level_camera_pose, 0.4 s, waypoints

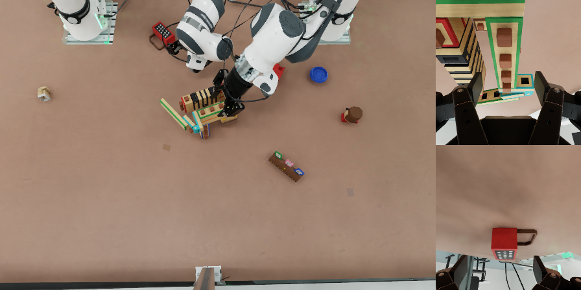R -150 979 779, -52 63 58, -75 0 -66, 84. L 10 836 412, -47 86 -18, 36 0 -93, 66. Camera 1050, 1 95 32, 100 -2 0
R463745445448563558425500434084 L502709353453586482536500407066

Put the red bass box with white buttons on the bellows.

R461748446448564557426499432083 L501708353453587481537500407065
